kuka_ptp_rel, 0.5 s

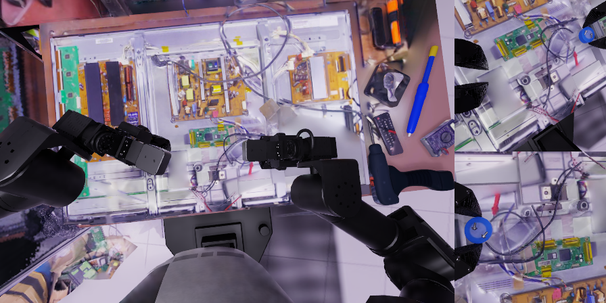R joints 1 -45 32 -136 44 57 85, 274 -180 54, 2 26 -97, 100 -9 0, 39. L joints -61 56 -80 -133 2 43 -70, 300 93 133, -17 -30 -94, -87 50 0, 17. Camera 273 -61 760, 2 -2 -100, -11 -99 2

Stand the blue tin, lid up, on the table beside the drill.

R: PTP_REL {A1 14.47, A2 -5.41, A3 -20.03, A4 -6.36, A5 -7.65, A6 2.94, A7 -1.95}
R: GRIP(0.0)
L: GRIP(18.4)
